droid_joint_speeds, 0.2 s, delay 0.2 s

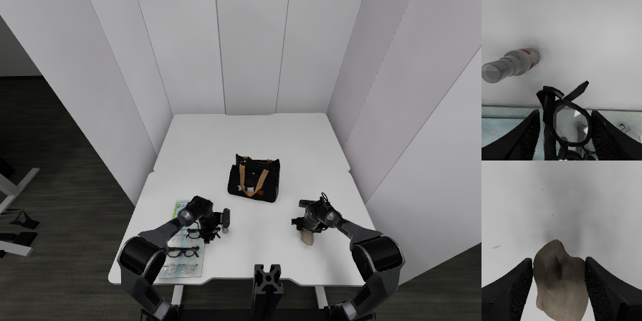R joints 13 97 -56 -8 46 29, 312 -235 79, 14 -3 -99, -14 -99 1, 51. L joints -26 93 -62 1 57 62, 280 174 108, 3 -3 -100, -100 -3 -3, 48. Camera -126 27 973, 69 2 -72, 1 -100 -2

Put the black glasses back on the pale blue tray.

[0.00, 0.00, 0.00, 0.00, 0.00, 0.00, 0.60, 0.40, 0.27, -0.29, -0.04, 0.08, 0.44, 0.58]
